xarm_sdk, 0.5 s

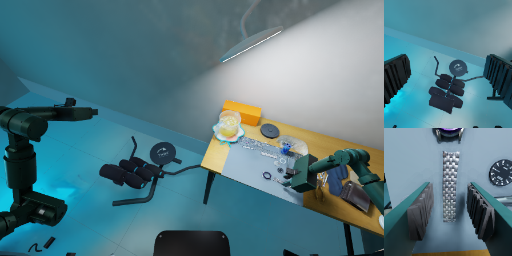R 386 -464 31, 11 21 -97, 88 -47 0, 35. L 551 448 340, 74 -2 -67, -3 -100 0, 80. Base. Camera 59 1 830, 64 0 -77, 0 -100 0
right.set_servo_cartesian([386.5, -464.2, 31.3, -179.8, -13.6, 62.2])
right.set_gripper_position(370)
left.set_servo_cartesian([551.4, 448.5, 340.2, -179.6, -47.8, -1.8])
left.set_gripper_position(850)
base.move(0.0, 0.0, 0.0)

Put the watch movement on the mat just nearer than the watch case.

right.set_servo_cartesian([387.2, -464.9, 57.5, -179.9, -13.7, 62.2])
right.set_gripper_position(367)
left.set_servo_cartesian([551.2, 448.8, 340.2, -179.7, -47.8, -1.8])
